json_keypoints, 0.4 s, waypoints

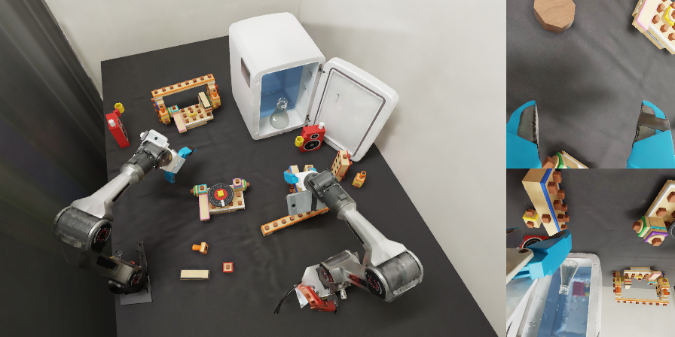R 331 -235 109, 53 5 -84, -17 99 -4, 68. L 388 181 92, 48 -2 -88, 70 -59 40, 119. Camera -191 -45 1030, 51 -3 -86, -3 -100 1
{"right": {"points": [267.0, -241.5, 210.0, 338.5, -278.5, 110.7, 323.8, -191.7, 106.9]}, "left": {"points": [330.9, 182.8, 197.7, 437.4, 139.7, 119.9, 339.5, 221.6, 64.8]}}

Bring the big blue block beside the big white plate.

{"right": {"points": [260.9, -243.3, 180.0, 326.6, -277.9, 75.9, 313.4, -190.2, 76.2]}, "left": {"points": [332.3, 187.6, 181.9, 437.3, 144.8, 101.4, 340.0, 232.5, 50.5]}}
